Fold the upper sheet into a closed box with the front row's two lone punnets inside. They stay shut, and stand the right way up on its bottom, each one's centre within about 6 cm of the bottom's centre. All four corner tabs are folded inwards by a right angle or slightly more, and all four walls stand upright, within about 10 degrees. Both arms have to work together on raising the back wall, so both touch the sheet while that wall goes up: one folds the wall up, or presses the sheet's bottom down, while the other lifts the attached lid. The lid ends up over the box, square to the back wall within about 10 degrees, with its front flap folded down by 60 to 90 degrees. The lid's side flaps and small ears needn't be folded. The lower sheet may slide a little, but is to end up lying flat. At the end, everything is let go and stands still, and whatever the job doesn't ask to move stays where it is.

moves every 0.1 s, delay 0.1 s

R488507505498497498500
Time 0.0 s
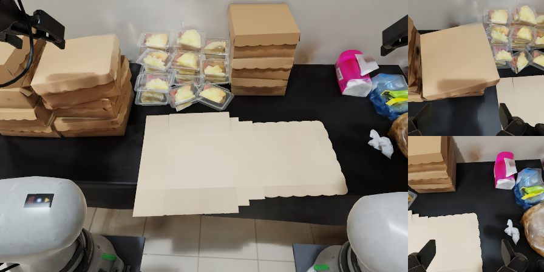C555 R598585358501588548600503492089e576535209 L413582368501587550600502495089e428535216

R476514511497494496500
R465520516495492494500
R472517515496494495500
R471518517496494495500
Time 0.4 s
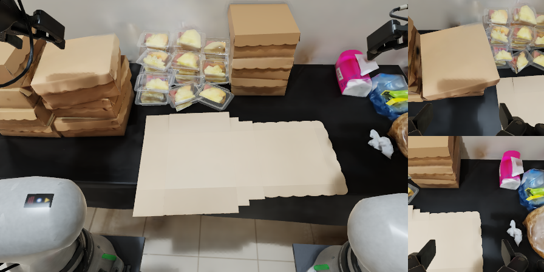C555 R590590360502589545600498499089e577532211 L413582368501587550600502495089e428535216

R470519519496493495500
R464521521495492494500
R472516517496494496500
R470517518495494496500
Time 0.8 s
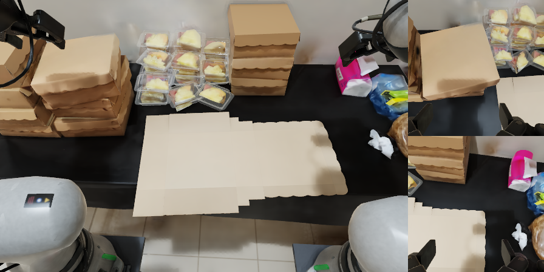C555 R583595364504591542600493506089e579527216 L413582368501587550600502495089e428535216

R469516520495493496500
R463517523495492495500
R471513520496494496500
R470514521495494496500
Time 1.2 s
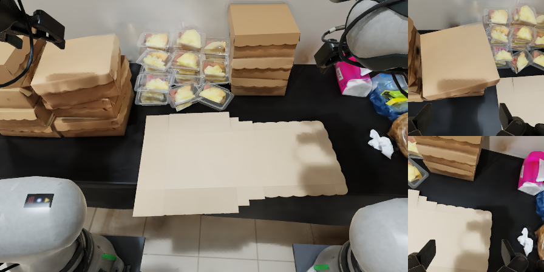C555 R574600367505592538598489515089e580521224 L413582368501587550600502495089e428535216

R468516522495493496500
R462518524494492495500
R470514520495494496500
R469515522495494496500
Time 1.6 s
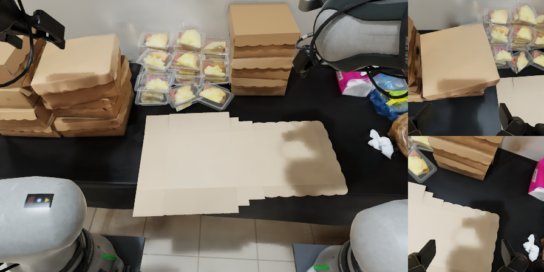C555 R564606371506594534596485524089e579516234 L413582368501587550600502495089e428535216

R468516523495493495500
R463518525495492495500
R470514521496494496500
R469516522495493496500
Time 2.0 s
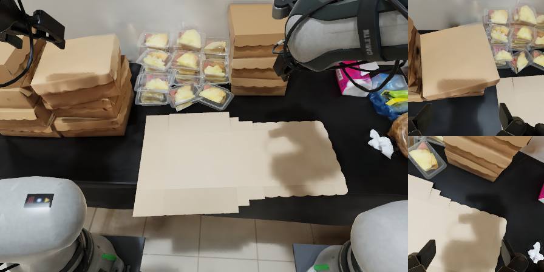C555 R554612375508595529593483533089e577511247 L413582368501587550600502495089e428535216

R467517523495492495500
R462519525494491495500
R469515521496494496500
R469517523495494497500
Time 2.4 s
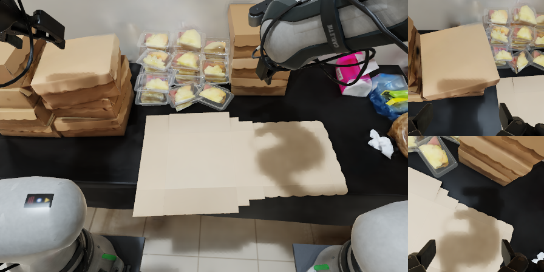C555 R545617379509596525589481542089e575508258 L413582368501587550600502495089e428535216

R467518525495493496500
R463520527494491496500
R470515522495493496500
R470517523494493496500
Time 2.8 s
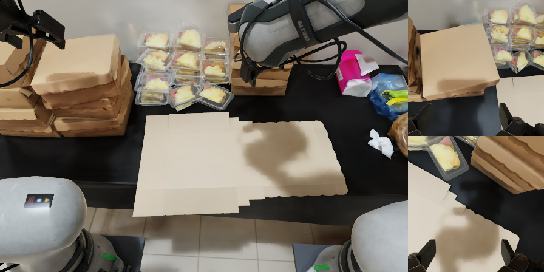C555 R537621384510597522585480550089e572508269 L413582368501587550600502495089e428535216

R470518525494493496500
R465520527493492495500
R473515522494494496500
R472517525494493496500
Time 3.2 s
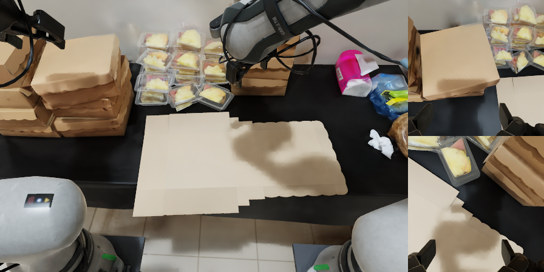C555 R529627389512598518579480557089e570509282 L413582368501587550600502495089e428535216

R472518528494492496500
R469520531493491495500
R475515525494493496500
R474517528493492497500
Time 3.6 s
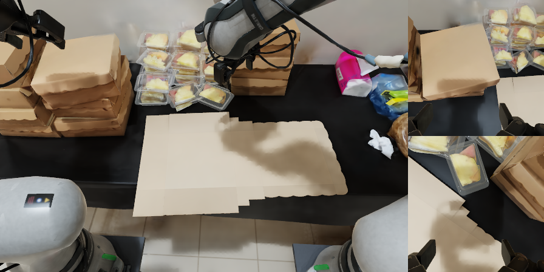C555 R520633396514598513574481565089e566513296 L413582368501587550600502495089e428535216

R474518531493490496500
R471520534492488496500
R476516528494491497500
R475518529494491497500
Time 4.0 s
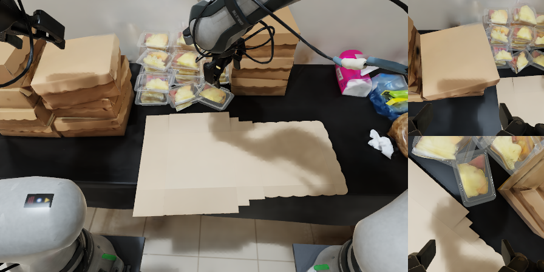C555 R514638402515599509569483571089e563518307 L413582368501587550600502495089e428535216

R475519531493490496500
R471521534492488496500
R477516528494491497500
R478521529494491497500
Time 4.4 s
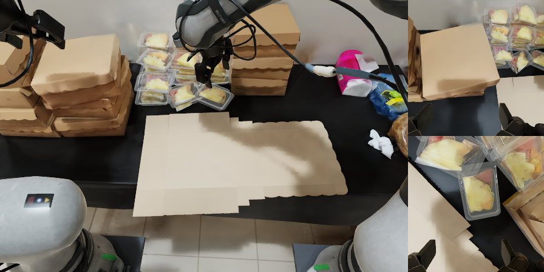C555 R507644408516599504562486577089e559525318 L413582368501587550600502495089e428535216

R481525531493490497500
R481527532493489497500
R484523528494491498500
R491523524496494498500
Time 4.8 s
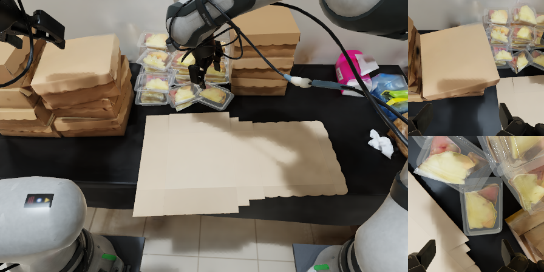C555 R501651415518598500555490583089e555535327 L413582368501587550600502495089e428535216

R497521520498496498500
R500518517499498498500
R502515514
R502512513
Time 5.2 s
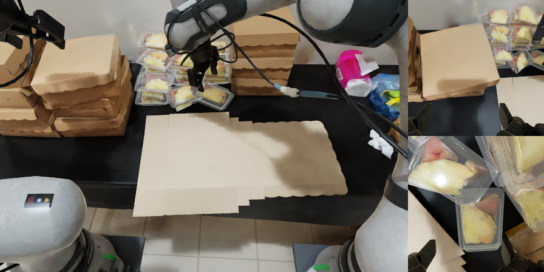C555 R500659419518598497553493585089e553542332 L413582368501587550600502495089e428535216

R502509511
R501507511501498498500
R501507511501497499500
R501507511501497499500
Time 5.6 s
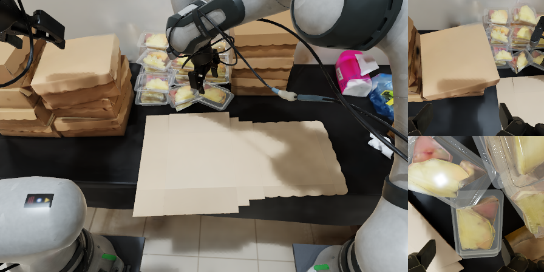C555 R500662420518598497553493584089e553546334 L413582368501587550600502495089e428535216

R501507511
R500505511
R499503510
R499501509
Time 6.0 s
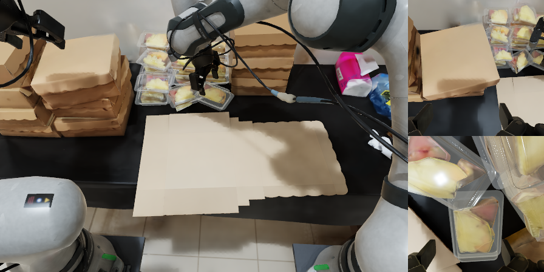C555 R501664420519598496553493585089e552547335 L413582368501587550600502495089e428535216

R499499509502498499500
R499499509502498499500
R499499507
R499500505
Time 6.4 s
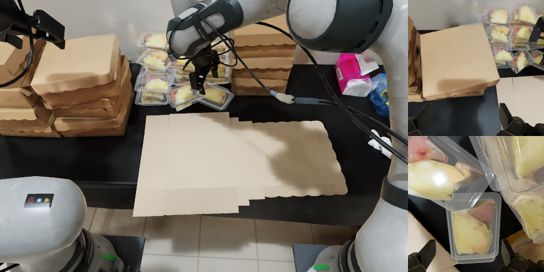C555 R501664422519598497552492585089e552547335 L413582368501587550600502495089e428535216

R500500502
hold
hold
hold
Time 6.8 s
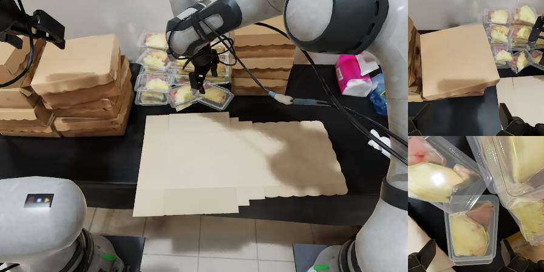C555 R501664423519598498551491586089e551548336 L413582368501587550600502495089e428535216

hold
R504507499
R508515499
R509522498
R509526497
R508527496
R507526495
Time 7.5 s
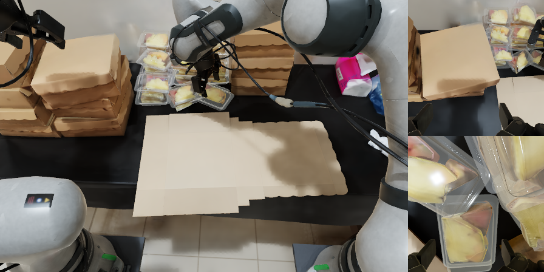C555 R503670424520598498551491586089e551550337 L413582368501587550600502495089e428535216

R506523496
R505521496
R505517496
R504515496
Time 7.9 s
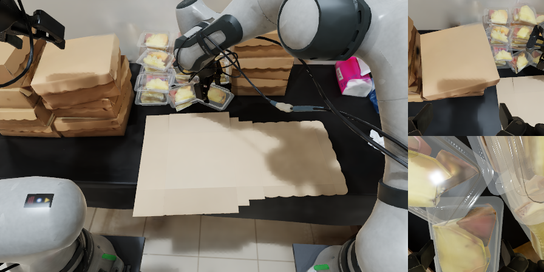C555 R504678423520598498551491586089e551553339 L413582368501587550600502495089e428535216

R504511496
R503507496
R502504496
R502502496
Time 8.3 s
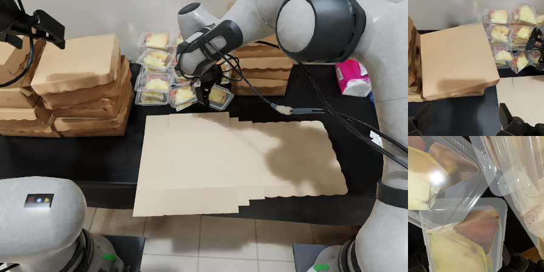C555 R505681423520598498550492586089e551555339 L413582368501587550600502495089e428535216

R502501496500501500460
R502501496500501500460
R502501496500501500460
R502501496500501500460
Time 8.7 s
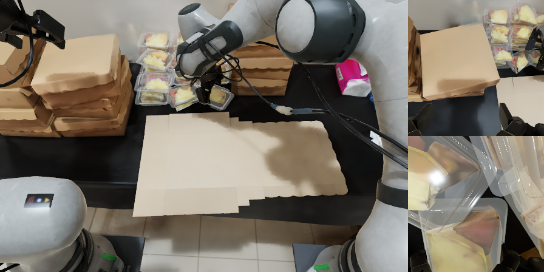C555 R505681423520598498550492586073e551555339 L413582368501587550600502495089e428535216

R501501496500501500460
R501501496500501500460
R501501496500501500460
R501501496500501500460
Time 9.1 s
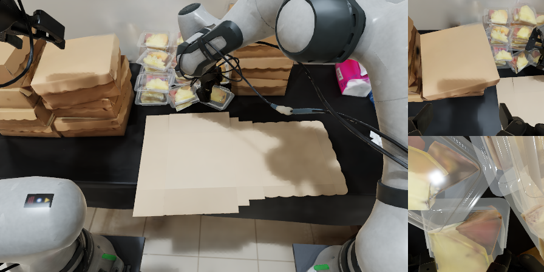C555 R505681423520598498550491586064e551555339 L413582368501587550600502495089e428535216

R501501496
R502501496
R502501496
R501501496
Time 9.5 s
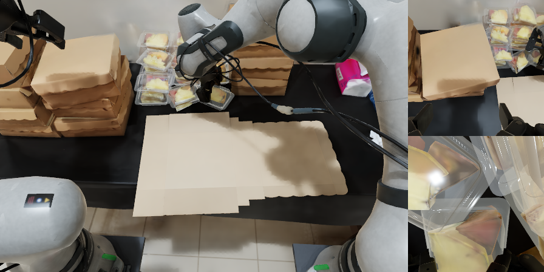C555 R505681423520598499550491586064e551555339 L413582368501587550600502495089e428535216

R500496496
R499491497
R497479495
R494468494
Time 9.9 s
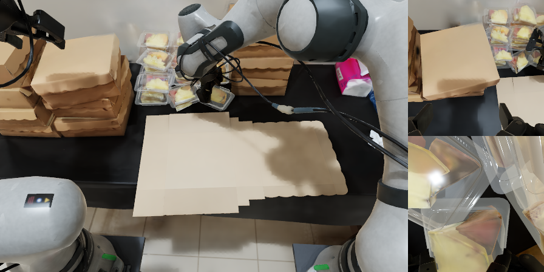C555 R505681422520598499551491586064e551554339 L413582368501587550600502495089e428535216

R489458478500495501490
R485451462499490501490
R485458451499486501490
R488467448500483501490
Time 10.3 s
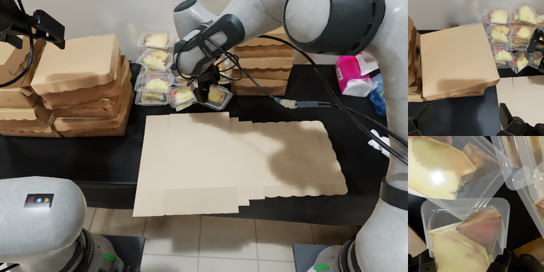C555 R502674416519598499548491588064e552547335 L413582368501587550600502495089e428535216

R492477450500482501490
R494483453500481500490
R494485455501480500490
R493485457501480500490
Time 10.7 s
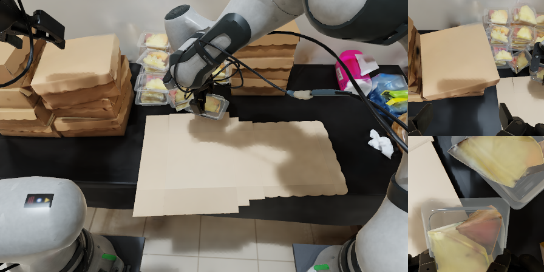C555 R498671399519598501534493594064e553537328 L413582368501587550600502495089e428535216

R492485458501480500490
R491486459502480500490
R491486463502481500490
R493486475502485501490
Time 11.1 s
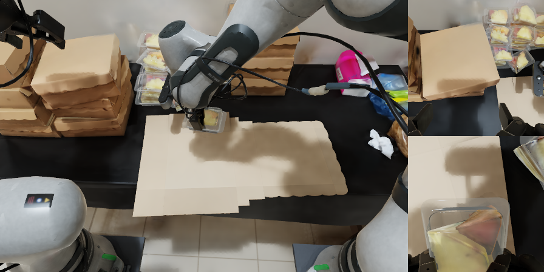C555 R496671384519598504518493598064e553531322 L413582368501587550600502495089e428535216

R495490482502487501490
R496494489502489501490
R495497493502490500490
R494498495501491500490
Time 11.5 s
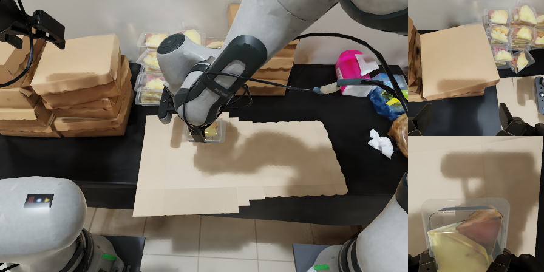C555 R496672375518598506508493599064e554527318 L413582368501587550600502495089e428535216

R492496498501493500490
R492495501502494501490
R491494503502494501490
R492493504502494501490
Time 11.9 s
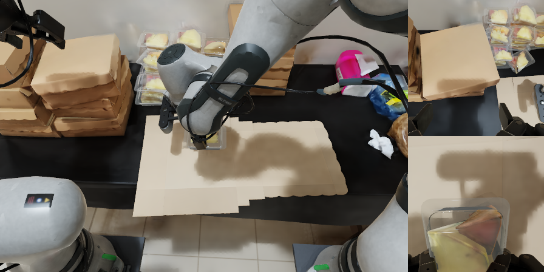C555 R496675370518598506504493600064e553527317 L413582368501587550600502495089e428535216

R492493505502494500490
R491493505502495500490
R491491507503496500490
R491490510503496501490
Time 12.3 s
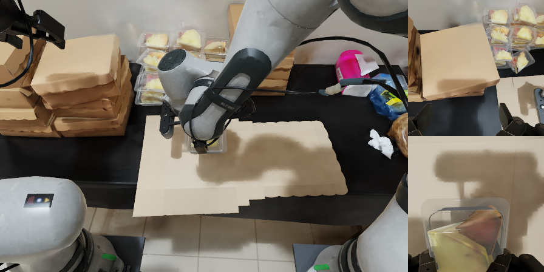C555 R497676368518598506501494600064e553527317 L413582368501587550600502495089e428535216

R491489512503497501490
R492488513503498501490
R492488514503498501490
R492488514503498500490
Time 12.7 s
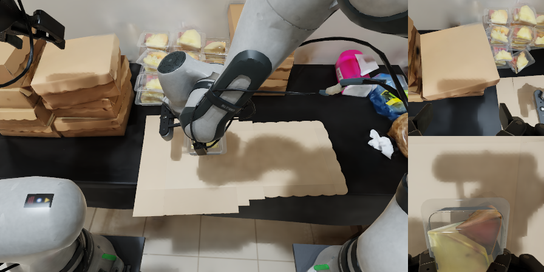C555 R496677367518598506500494600064e553527317 L413582368501587550600502495089e428535216

R493489513
R494493510
R497497506
R500500503
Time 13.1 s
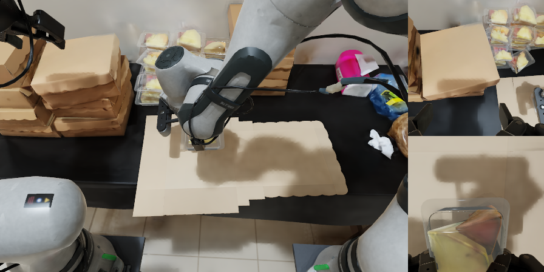C555 R494674370516598510499491600064e553526316 L413582368501587550600502495089e428535216

R502502501
R502502500
R500502500
R499502499
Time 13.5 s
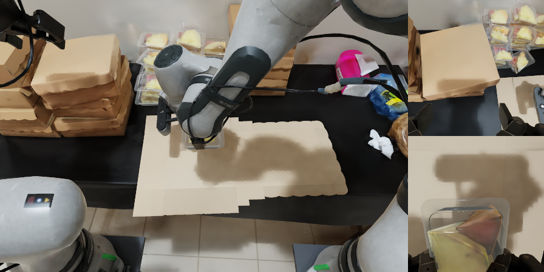C555 R495673371518598510498491600064e553526315 L413582368501587550600502495089e428535216

R499503499
R499503499
R499503499
R499502500
